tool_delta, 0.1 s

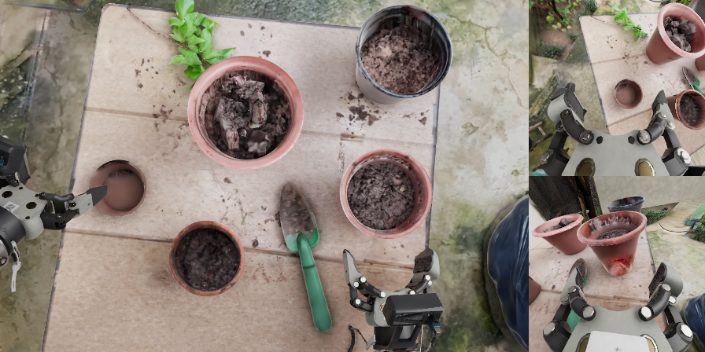R 193 815 9, -4 10 99, 99 14 2, 120. L -266 773 116, 43 59 68, 90 -21 -38, 120. Camera 891, 1 99 14, 100 -1 0

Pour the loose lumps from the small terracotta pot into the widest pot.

R524508473505498500501 L500500500500500500500
